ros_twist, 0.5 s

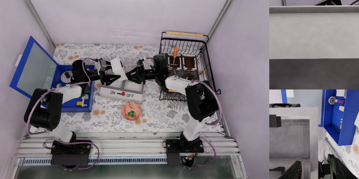R 333 5 208, 0 98 -18, 3 -18 -98, 30. L 340 68 251, 24 -97 0, -97 -24 0, 71. Camera -165 8 937, 50 -4 -87, -2 -100 4

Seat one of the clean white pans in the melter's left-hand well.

right_twist: {linear: {x: -0.001, y: 0.006, z: -0.003}, angular: {x: -0.01, y: 0.02, z: 0.01}}
right_gripper: {position: 0.030}
left_twist: {linear: {x: 0.000, y: 0.000, z: 0.000}, angular: {x: 0.00, y: 0.00, z: 0.00}}
left_gripper: {position: 0.060}
